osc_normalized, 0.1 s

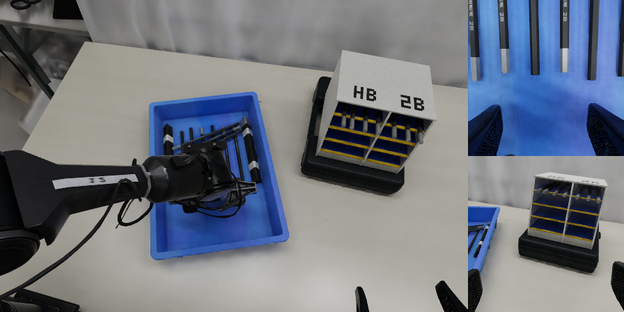R 175 -251 199, 94 26 -21, 29 -95 12, 100. L 304 57 41, 18 8 -98, 38 -92 -1, 67. Camera 82 -42 654, 47 12 -87, 24 -97 0

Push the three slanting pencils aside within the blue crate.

[0.000, 0.000, 0.000, 0.000, 0.000, 0.000, -1.00, 0.010, 0.001, -0.011, -0.008, 0.020, 0.000, 0.06]
